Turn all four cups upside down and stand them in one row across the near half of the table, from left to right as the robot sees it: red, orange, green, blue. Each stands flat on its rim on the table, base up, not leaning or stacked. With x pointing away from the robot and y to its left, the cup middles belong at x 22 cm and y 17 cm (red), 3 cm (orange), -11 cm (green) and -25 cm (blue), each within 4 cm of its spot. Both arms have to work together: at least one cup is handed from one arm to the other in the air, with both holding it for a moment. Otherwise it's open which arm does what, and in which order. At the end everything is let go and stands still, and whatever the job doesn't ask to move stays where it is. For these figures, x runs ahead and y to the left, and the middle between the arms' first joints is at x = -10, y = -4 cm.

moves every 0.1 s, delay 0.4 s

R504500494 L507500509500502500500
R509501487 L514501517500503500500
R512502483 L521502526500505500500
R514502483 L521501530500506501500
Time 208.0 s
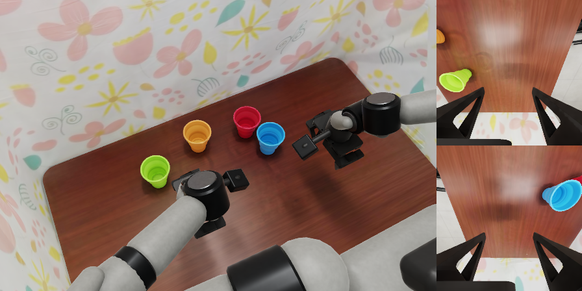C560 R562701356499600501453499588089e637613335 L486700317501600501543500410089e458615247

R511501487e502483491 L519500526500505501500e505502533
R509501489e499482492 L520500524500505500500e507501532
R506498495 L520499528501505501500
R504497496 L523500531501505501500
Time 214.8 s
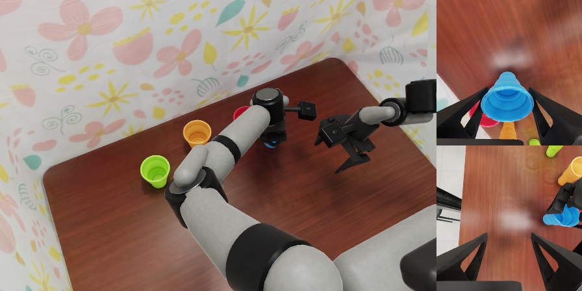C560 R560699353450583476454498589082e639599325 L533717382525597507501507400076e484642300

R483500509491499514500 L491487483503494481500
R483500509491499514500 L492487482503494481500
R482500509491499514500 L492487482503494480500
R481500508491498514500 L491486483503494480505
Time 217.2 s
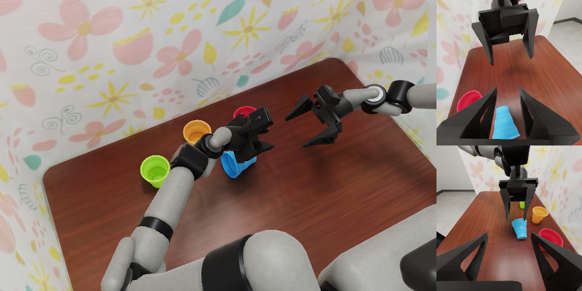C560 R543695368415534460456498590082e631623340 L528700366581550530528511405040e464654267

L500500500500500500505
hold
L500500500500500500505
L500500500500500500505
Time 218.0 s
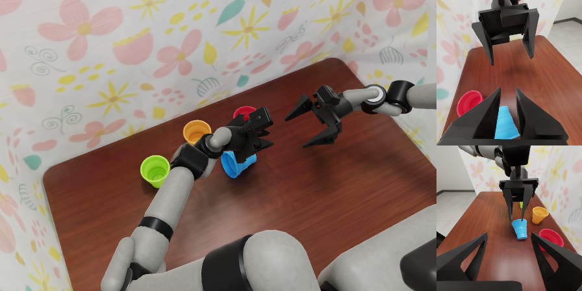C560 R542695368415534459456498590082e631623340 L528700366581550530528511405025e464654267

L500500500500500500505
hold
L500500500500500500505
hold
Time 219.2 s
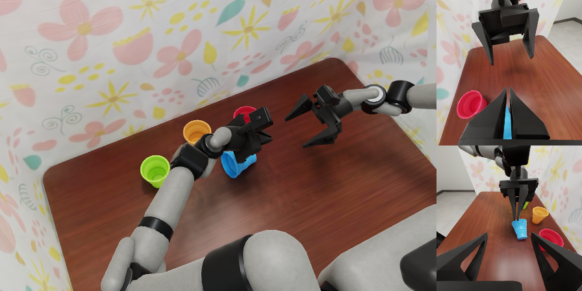C560 R542695368415534459456498590082e631623340 L528700366581550530528511405004e464654267

hold
hold
R500493500503498497500 L499501501498499504540
R500486500505497493500 L498502501496498508540
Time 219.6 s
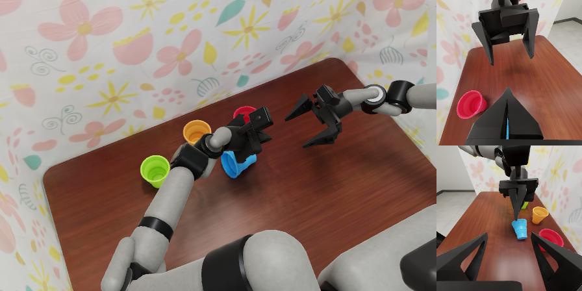C560 R542695368415534459456498590082e631622340 L528700366581550530528511405000e464653267

R504484503509495489500 L498501502494497513540
R511486509512495487500 L499500503493497517540
R517493508512495486500 L498501504492496518538
R519495507512495487500 L500499506493497517524
R524498507512495486500 L501499506493497517508
R527498508512495486500 L500500506493497517500
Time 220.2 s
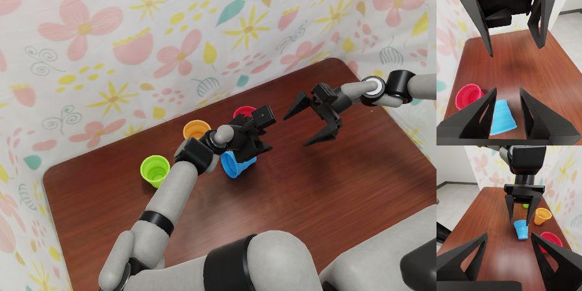C560 R544690367424549457448494585082e632615338 L525703366568568527533504406065e464648270

R529499509512494486500 L499502506493497517500
R531501509512494486500 L498503506492497517500
R533503509511495486500 L497505505491497518500
R534503509511495486500 L498504506492498517500
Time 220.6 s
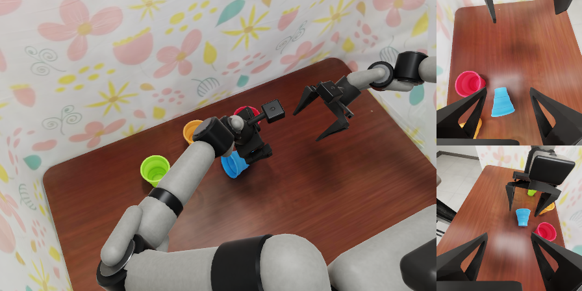C560 R551689368437566460441491580082e633607335 L524704367552583522537501407081e465643278

R536503510512495486500 L498504506492498517500
R536503510512494486500 L497506505492497517500
R537503510512495486500 L497506505492497518500
R537504511512495486500 L498506505492497517500
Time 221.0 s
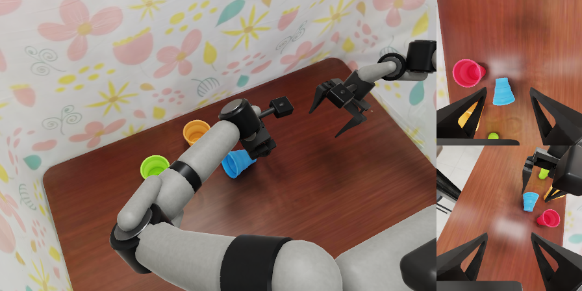C560 R563691371454582467432491573082e635602331 L522707368529595513542499409081e471637288

R537504511512495486500 L498507505491497517500
R536503511511495487500 L498507504492497517500
R522501507507498492500 L501503503495499511500
R519501507507498493500 L502503503496500509500
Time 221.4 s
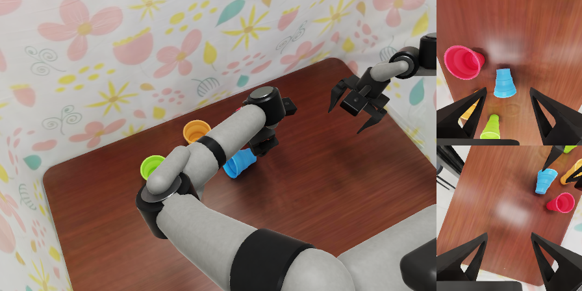C560 R577693374473594478424493564082e637598327 L519711369506600501547498412081e481633299

R519502506508497492500 L497506502495499511500
R521502507507497492500 L497507500495498511500
R514500507505499496500 L503502502498499507500
R511499506504500497500 L502501502499500505500
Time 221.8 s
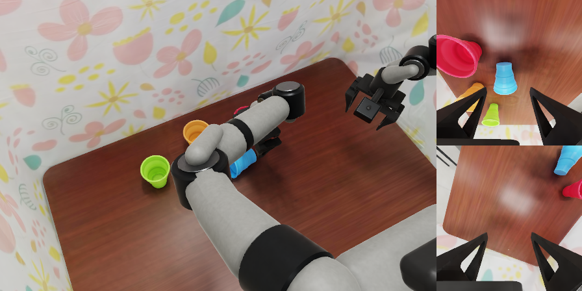C560 R587694377488598487419497559082e638595324 L517714370489599491551497414081e492630307

R512500505504500497500 L498504500498500505500
R511500505504500498500 L498505499498500504500
R508500505504500499500 L501503500499500503500
R507500504503500499500 L502503500
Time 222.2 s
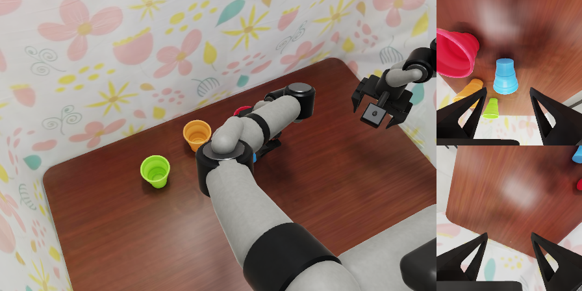C560 R593695378496600493417501556082e639595323 L516717370479597485553498415081e500630311

R507500504 L500504499499500503500
R507499505503500499500 L500505498499500503500e512497503
R508500505503500498500 L501504498498500503500e513497504
R506500504 L502501501
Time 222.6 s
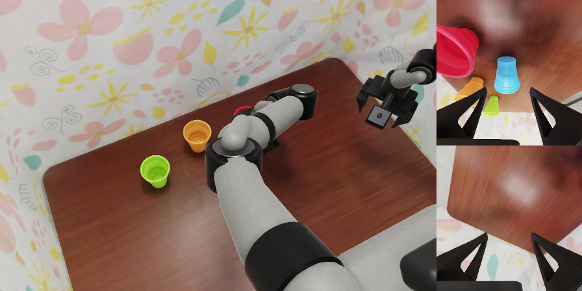C560 R596696379499600496416502555082e639594322 L515718370476596484553499416081e503630312

R503499504 L502498504
R503499504 L502499502
R503499504 L501499502
R502499503 L502499502
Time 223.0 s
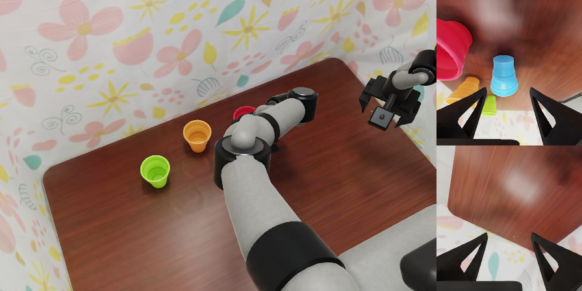C560 R598696379501600497416503554082e640594321 L514720368473594481555499417081e505630313

R502499503 L501499502
R502499503
R501499502
hold
hold
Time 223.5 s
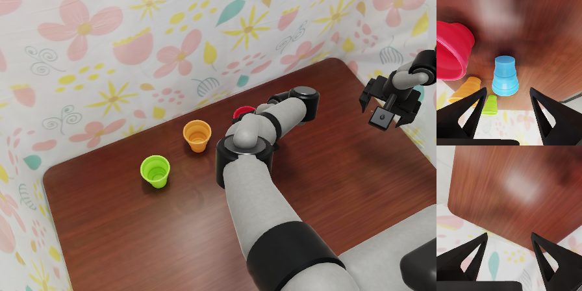C560 R598696379501600498416502554082e640594321 L515720369473594481555499416081e506630313

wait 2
L499505501
L497511503
L496514503
L498517501
L497523498
L495528496
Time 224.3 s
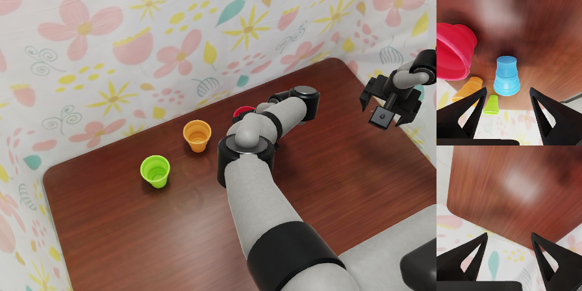C560 R598696380501600498416502554082e640594321 L513720370471594482554500416081e507630313

L497525494
L498520495
L500516498
L500518496
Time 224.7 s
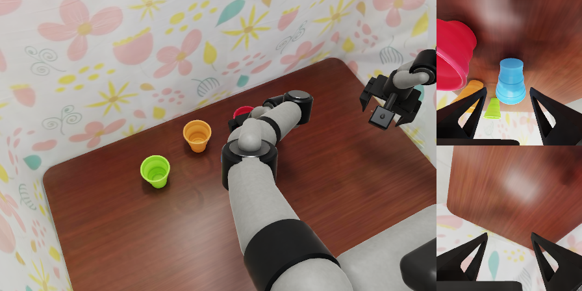C560 R598696380501600498416502554082e640594321 L511728370471594481554500416081e509634313

L504517493499501497495
L500500500500500500495
L500500500500500500490
L503501498499500498490
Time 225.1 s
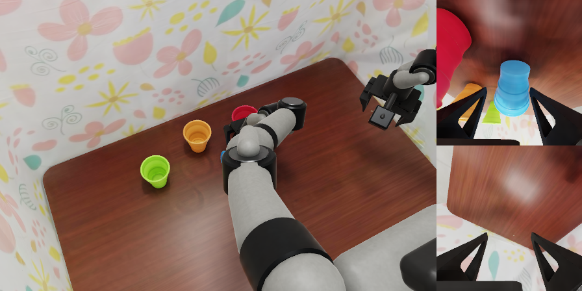C560 R598696380501600498416502554082e640594321 L507730371468593483555504416080e509637313

L503503497499500499490
L502502498500499499490
L502503497499499499490
L502502497499499499495
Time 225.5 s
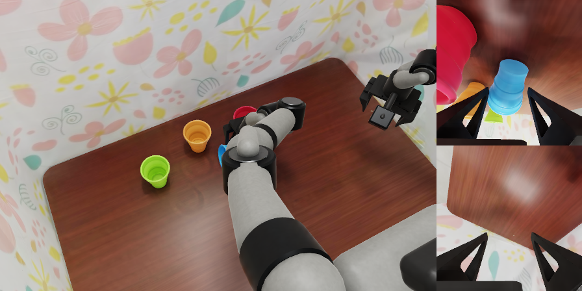C560 R598696380501600498416502554082e640594321 L507730372468593484553504416067e509637313

L502502498500499499495
L502501498500500499495
L501502498500500499505
L503501499500500499518
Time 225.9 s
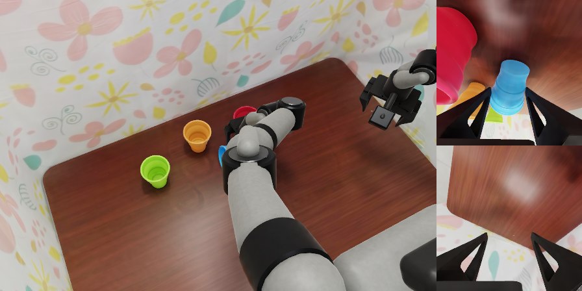C560 R598696380501600498416502554082e640594321 L507730371468593484554504416064e509637313

L502501499500500500518
L501501499500500500513
hold
hold
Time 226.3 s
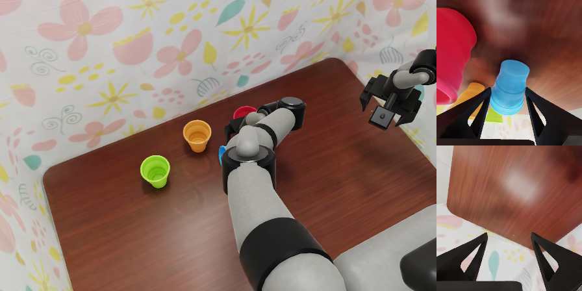C560 R598696380501600498416502554082e640594321 L508731371468593484554504416068e509637313

hold
hold
L500501500505505502500
L501502500510510504500
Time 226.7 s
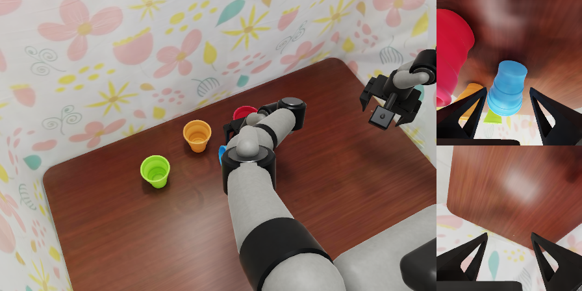C560 R598696380501600498416502554082e640594321 L508731371469594484554503416080e507638312

L500505497512512505500
L494507495512511506500
L491508495509508506500
L493507498507506505500
L495504500506505504500
L496504500503503502500
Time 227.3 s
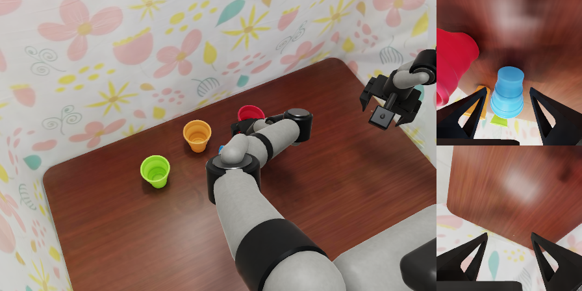C560 R598696380501600498416502554082e640594321 L511732372463593505539520410080e501640309

L494505499
L494503500
L495501501
L494499502
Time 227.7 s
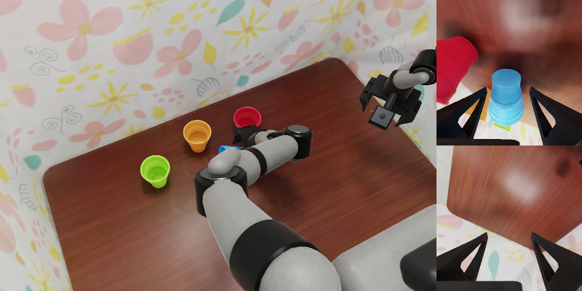C560 R598696380501600498416502554082e640594321 L511734371461591515531528409080e497643307

L494499502
L495499502
L495499502
L496499501
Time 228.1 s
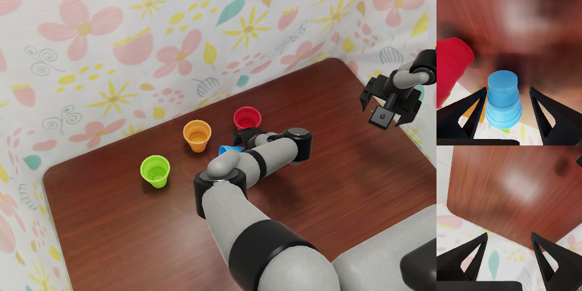C560 R598696380501600498416502554082e640594321 L511735371461591515531528409080e497644306

L498499501
hold
L499500501500500501495
L499500500500500501495
L500500500500499500490
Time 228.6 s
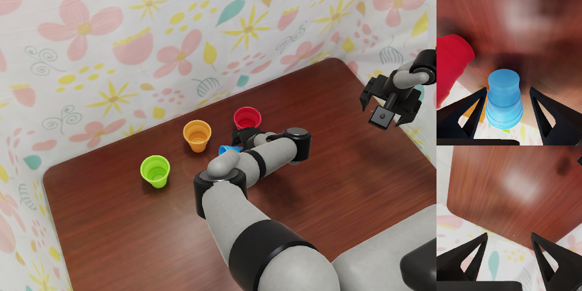C560 R598696380501600498416502554082e640594321 L510735371460590515531529409080e497644306

L502500500500500499490
L502500499500500499490
L501500499500500500490
L502500499499499500490
L502500499499500499495
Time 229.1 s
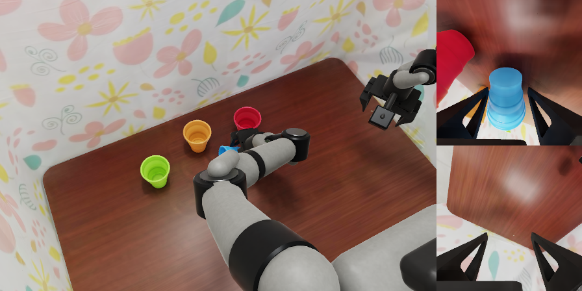C560 R598696380501600498416502554082e640594321 L508735371458590515531530410067e497644306

L502500500500500499495
L500490497500499500495
L502480496500500500505
L501484498
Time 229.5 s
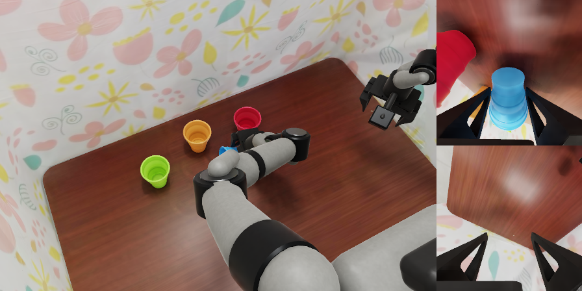C560 R598696380501600498416502554082e640594321 L509735371458590515531530410064e497644306

L493491501
L493499498
L493500498
L496501498
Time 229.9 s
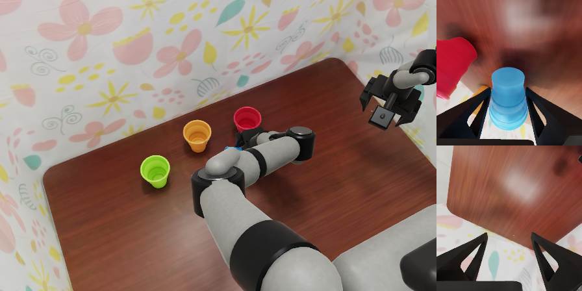C560 R598696380501600498416502554082e640594321 L512730371461591516530529409064e496642306

L496501499
L496501499
L498500499
hold
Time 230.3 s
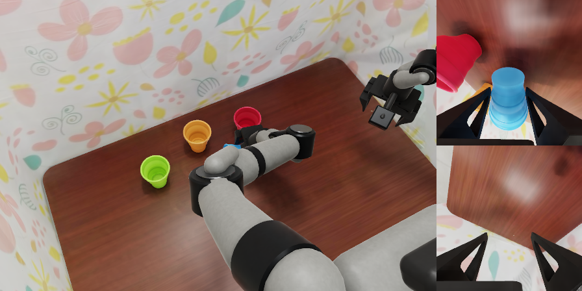C560 R598696380501600498416502554082e640594321 L511730370460590516531529409064e496641306

hold
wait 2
L502494498501500496500
L504488495503500491500
L506485496506500486500
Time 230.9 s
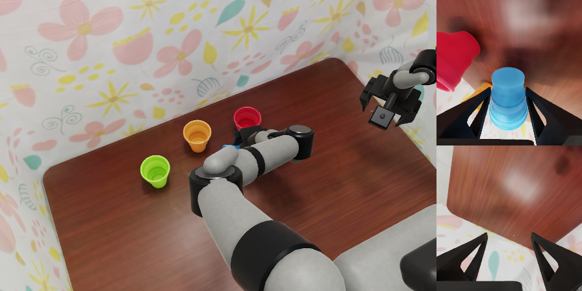C560 R598696380501600498416502554082e640594321 L510730370459590515531529410064e494641305

L506485501508500484500
L511491499508500483500
L516495496507500482500
L521496496507501481500
L522495499507500481500
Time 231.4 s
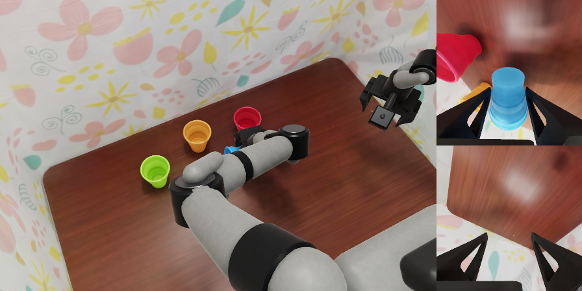C560 R598696380501600498416502554082e640594321 L512725368474594521535529411064e486642300

L524495499507500482500
L527496499507500481500
L528496499508500481500
L527496500508500481500
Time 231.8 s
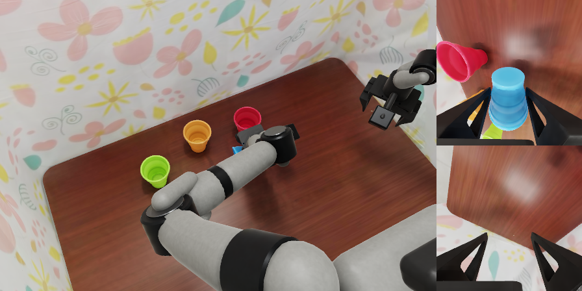C560 R598696380501600498416502554082e640594321 L520723367498595530542528414064e477646291

L529497499507500481500
L530496500507500482500
L530495501508500482500
L531495501508500481500
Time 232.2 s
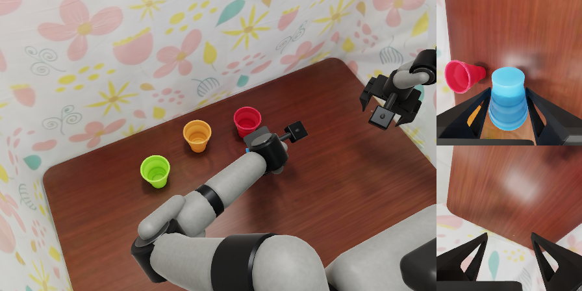C560 R598696380501600498416502554082e640594321 L531721367522590539548525416064e474654283

L529496501508499481500
L528496501507499481500
L528496501507500481500
L526497502508499481500
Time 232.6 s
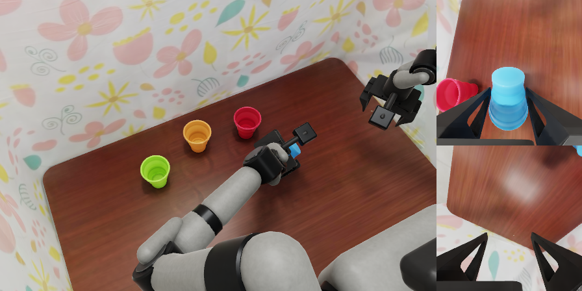C560 R598696380501600498416502554082e640594321 L543720367543577546553520417064e475662276

L523500502507499482500
L523502501507499482500
L522501502507499481500
L523499503507499480500
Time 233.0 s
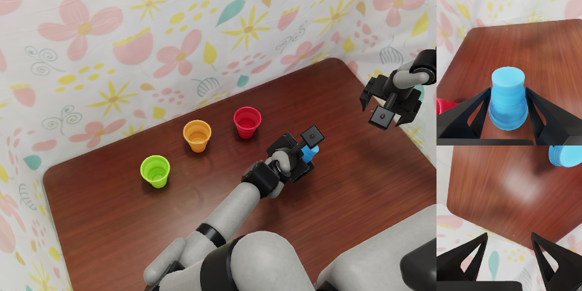C560 R598696380501600498416502554082e640594321 L555718366562558553556514418064e478671270

L520503502507500481500
L518503502507500481500
L514506502506499484500
L512507503505499487500
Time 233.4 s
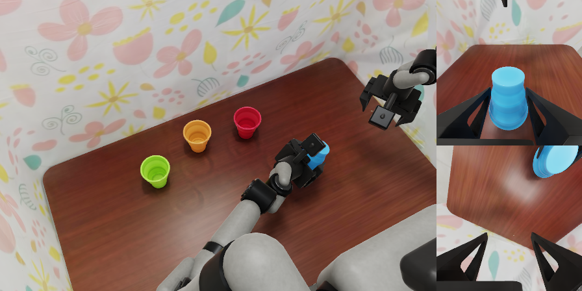C560 R598696380501600498416502554082e640594321 L563719366573537557559507420064e484678265

L507512504503499493500
L503516504502499497500
L500512504
L500509503
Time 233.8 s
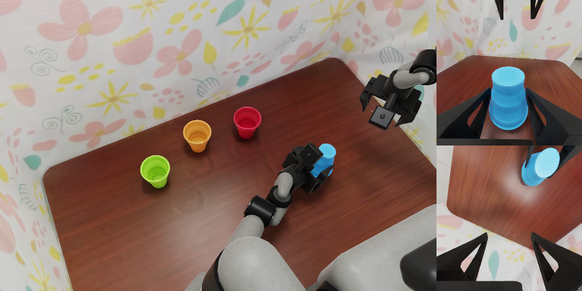C560 R598696380501600498416502554082e640594321 L568723366579516559560500420064e492685263

L500502503501500499518
L500498504501500499518
L498490503502499499512
L496485503
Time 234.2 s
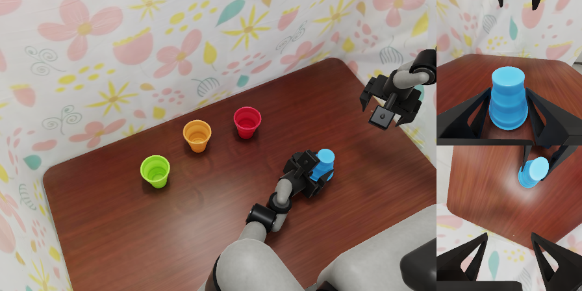C560 R598696380501600498416502554082e640594321 L569729366579514559560499420064e497687263

L494474501
L491470498
L490462496
L488458497
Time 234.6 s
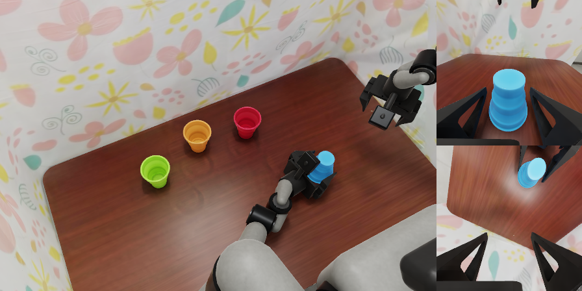C560 R598696380501600498416502554082e640594321 L569727366580512559559500419081e496687263

L487456496
L488456496
L492473498
L495491500
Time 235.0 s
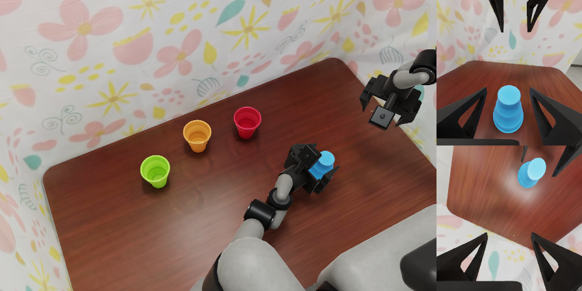C560 R598696380501600498416502554082e640594321 L567713364580511559560499420081e489683260

L497502501
L498502501
L499501501
L499501501
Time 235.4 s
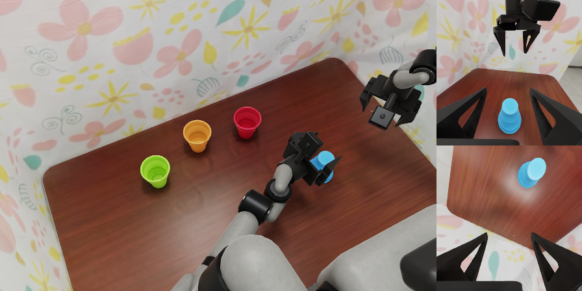C560 R598696380501600498416502554082e640594321 L564701363580511559559501420081e482679259

hold
hold
R494501502500501500509 L499494500497500504500
R488502504501501500509 L499487500495501508500
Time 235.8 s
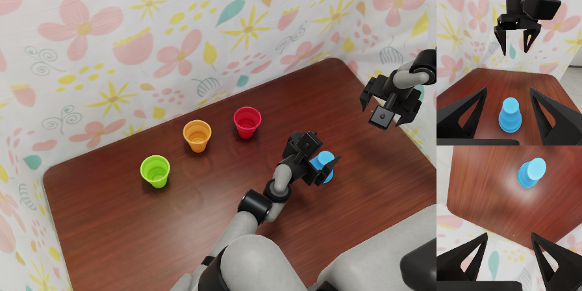C560 R598696380501600498416502554082e640594321 L564701363580511560560501420081e482679259

R480503506500501500506 L494477499495503512500
R471504506499501501500 L488477499495503515500
R463504509 L481486493494503517500
R463505509500501500500 L478489490493503517500
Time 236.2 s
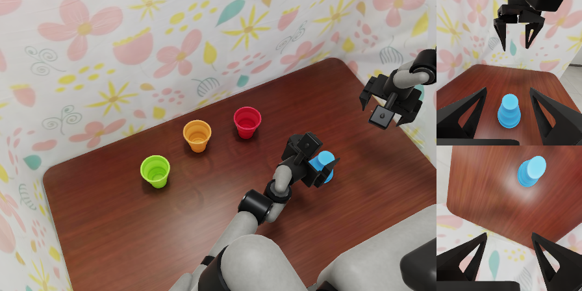C560 R598696381502600500417502556089e639594322 L564702362579520558560498420081e480676260

R461506509499502500500 L474491489493503515500
R461506508 L473490489494503514500
R470505506 L480494491496503510500
R470506505499500500500 L479493490496503510500
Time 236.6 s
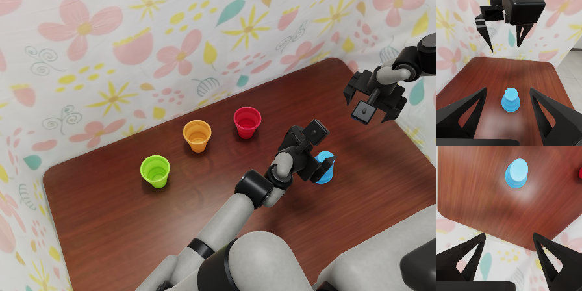C560 R586697385500600501419500558089e635596328 L558697360574542552557502418081e472666263

R468506507499502499500 L476494487494503511500
R467505506 L476493489495503511500
R464506505499500500500 L475494489496503510500e487464499
R465508507 L472495486495503511500e487460497
